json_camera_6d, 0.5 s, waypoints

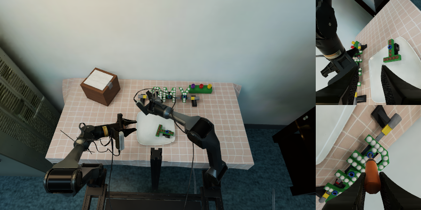R -11 -35 1060, 2 -21 98, -66 -74 -15, 20. L -120 105 895, 87 -13 48, -3 95 30, 34. Camera 1019, 2 -54 -84
{"right": {"position": [-0.011, -0.035, 1.060], "rotation": [-0.752, 0.640, 0.155, -0.658, -0.738, -0.147], "gripper": 0.020}, "left": {"position": [-0.120, 0.105, 0.895], "rotation": [0.501, 0.276, -0.821, -0.028, 0.953, 0.303], "gripper": 0.034}}

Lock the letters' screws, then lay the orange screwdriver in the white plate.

{"right": {"position": [-0.011, -0.037, 1.065], "rotation": [-0.755, 0.636, 0.156, -0.655, -0.742, -0.144], "gripper": 0.000}, "left": {"position": [-0.120, 0.106, 0.895], "rotation": [0.501, 0.274, -0.821, -0.030, 0.953, 0.300], "gripper": 0.035}}
